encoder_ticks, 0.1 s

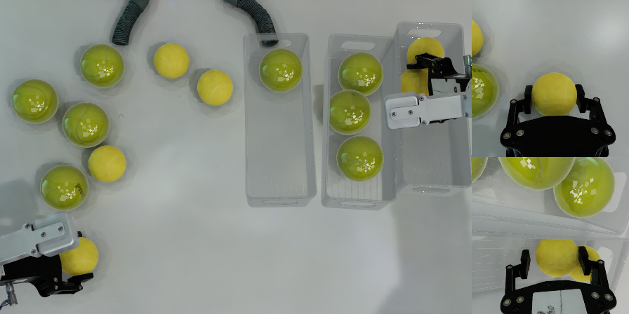R joints 76 30 -88 -36 4 -17 48, 654 -275 41, 42 30 -86, 85 20 48, 62. L joints -65 72 87 -98 -41 22 -45, 405 230 38, 19 -54 -82, -94 -33 0, 54. Camera 304 -2 867, 28 1 -96, -1 -100 -1
2911,2395,1049,1637,2091,1859,2591,62,1304,2864,3033,938,1584,2302,1533,54

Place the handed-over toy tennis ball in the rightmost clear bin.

2942,2473,1070,1539,2127,1855,2647,70,1258,2862,3000,944,1534,2353,1463,39
